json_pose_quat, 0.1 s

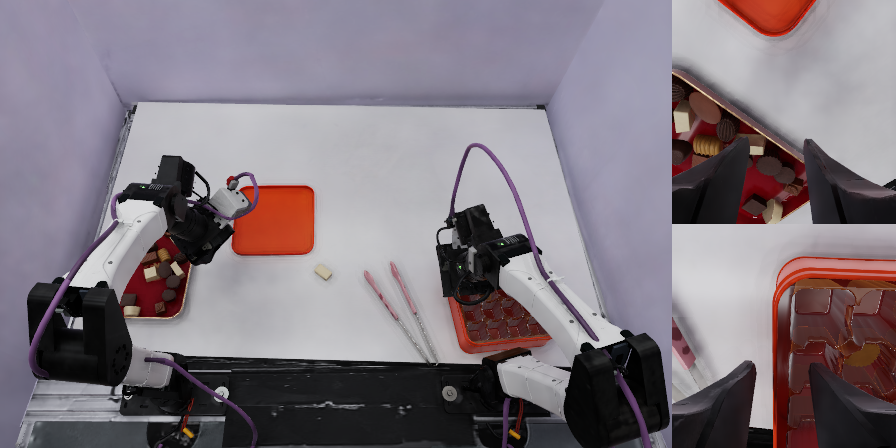R 195 -249 58, 34 5 -94, 11 -99 -1, 38. L 269 268 97, 26 -23 -94, -78 -62 -7, 39. Camera -186 -1 951, 52 0 -86, -1 -100 0
{"right": {"position": [0.195, -0.249, 0.058], "rotation": [0.016, -0.983, -0.054, -0.175], "gripper": 0.038}, "left": {"position": [0.269, 0.268, 0.097], "rotation": [0.045, 0.884, -0.434, 0.168], "gripper": 0.039}}

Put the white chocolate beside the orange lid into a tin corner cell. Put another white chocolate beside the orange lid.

{"right": {"position": [0.198, -0.248, 0.059], "rotation": [0.007, -0.982, -0.047, -0.183]}, "left": {"position": [0.256, 0.346, 0.098], "rotation": [0.072, 0.822, -0.540, 0.166], "gripper": 0.038}}
